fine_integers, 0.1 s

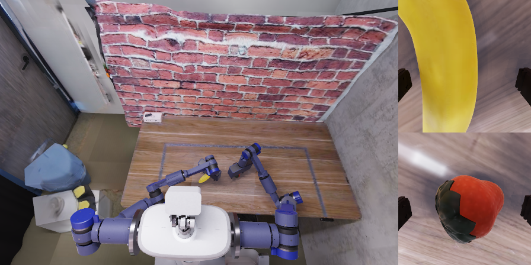R 423 -301 31, 2 1 -100, 47 -88 1, 81. L 411 -115 27, 7 -5 -100, -57 -82 0, 81. Camera -140 -45 1323, 57 0 -82, 3 -100 1
42335,-30097,3125,30457,7672,368,8130,41090,-11549,2684,29706,-9359,1298,8146

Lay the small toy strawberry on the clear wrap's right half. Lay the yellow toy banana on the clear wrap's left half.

42350,-30439,5698,30492,7700,568,8200,41191,-11196,5212,29716,-9355,1485,8157
